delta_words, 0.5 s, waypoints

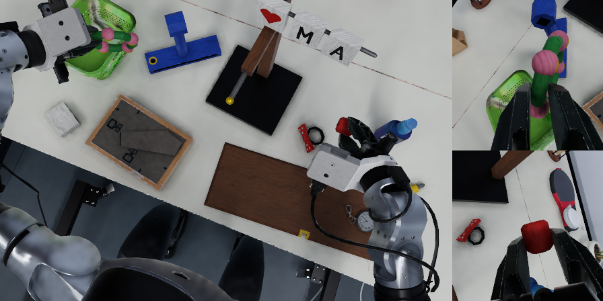R 187 633 157, -17 57 80, 25 -77 59, 24. L -208 622 304, 56 66 49, 34 36 -87, 14. Camera 833, 0 98 19, 100 0 0

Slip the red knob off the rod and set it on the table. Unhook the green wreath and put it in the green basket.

R left 39 down 82 near 37 tipnear 27 tipleft 12 close 11 L left 62 down 79 away 80 tipaway 7 ccw 19 tipleft 21 close 14
